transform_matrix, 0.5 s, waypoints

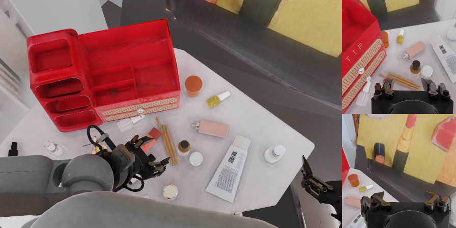R 303 -336 240, 80 20 -56, 26 -97 2, 89. L 274 27 126, 46 -38 -80, -64 -77 0, 62. Camera 108 -32 1107, 26 5 -97, 18 -98 0
right matrix: 0.541 0.257 0.801 0.303 0.160 -0.966 0.202 -0.336 0.826 0.019 -0.563 0.240; gripper: 0.089
left matrix: 0.621 -0.636 0.459 0.274 -0.510 -0.772 -0.379 0.027 0.595 0.001 -0.803 0.126; gripper: 0.062

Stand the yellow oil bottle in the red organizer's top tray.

left matrix: 0.621 -0.639 0.454 0.275 -0.514 -0.769 -0.379 -0.010 0.591 0.002 -0.806 0.112; gripper: 0.061
